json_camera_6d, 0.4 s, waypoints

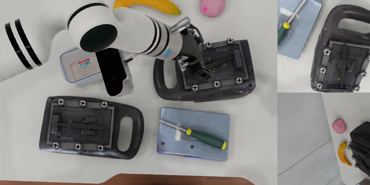R 305 -13 587, -62 -58 52, -17 75 64, 42. L 128 -75 645, 59 5 80, -30 -91 28, 64. Camera 800, -7 -27 -96
{"right": {"position": [0.305, -0.013, 0.587], "rotation": [0.764, -0.311, 0.565, -0.166, 0.752, 0.638], "gripper": 0.042}, "left": {"position": [0.128, -0.075, 0.645], "rotation": [-0.750, 0.401, 0.527, -0.296, -0.915, 0.275], "gripper": 0.064}}

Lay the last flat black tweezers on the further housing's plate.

{"right": {"position": [0.305, -0.013, 0.587], "rotation": [0.763, -0.307, 0.569, -0.169, 0.755, 0.633], "gripper": 0.042}, "left": {"position": [0.123, -0.074, 0.644], "rotation": [-0.757, 0.400, 0.517, -0.295, -0.915, 0.275], "gripper": 0.064}}
